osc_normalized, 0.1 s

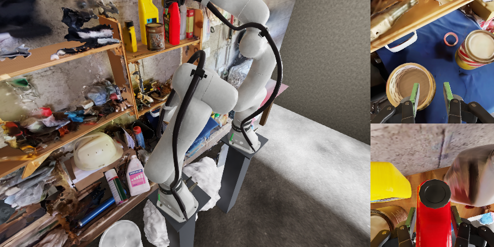R 509 -175 740, 49 -9 -87, -19 -98 0, 56. L 344 -62 198, 62 -29 -73, -49 -87 -6, 38. Camera -425 614 976, 54 -52 -66, -69 -72 0

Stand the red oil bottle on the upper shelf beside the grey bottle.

[-0.001, -0.002, 0.005, -0.001, 0.004, 0.001, 0.11, 0.000, -0.003, -0.001, -0.003, 0.005, 0.001, 0.12]
